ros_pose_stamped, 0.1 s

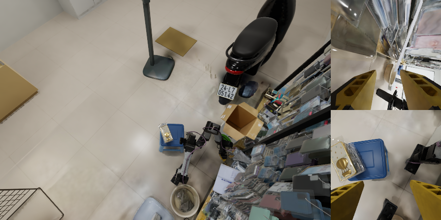R -122 43 264, -29 41 -86, 86 51 -4, 94. L 274 151 64, 58 -68 -45, 22 -39 89, 48. Camera -58 -395 1801, -25 34 -91, 80 60 0
right_pose: {position: {x: -0.1222, y: 0.0432, z: 0.2642}, orientation: {x: -0.484, y: -0.835, z: -0.110, w: 0.236}}
right_gripper: {position: 0.0941}
left_pose: {position: {x: 0.2744, y: 0.1507, z: 0.0642}, orientation: {x: 0.810, y: 0.259, z: 0.201, w: 0.487}}
left_gripper: {position: 0.0482}

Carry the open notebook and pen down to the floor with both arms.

right_pose: {position: {x: -0.1115, y: 0.0444, z: 0.2562}, orientation: {x: -0.493, y: -0.827, z: -0.104, w: 0.250}}
left_pose: {position: {x: 0.2745, y: 0.1413, z: 0.0740}, orientation: {x: 0.809, y: 0.178, z: 0.198, w: 0.524}}
left_gripper: {position: 0.0413}
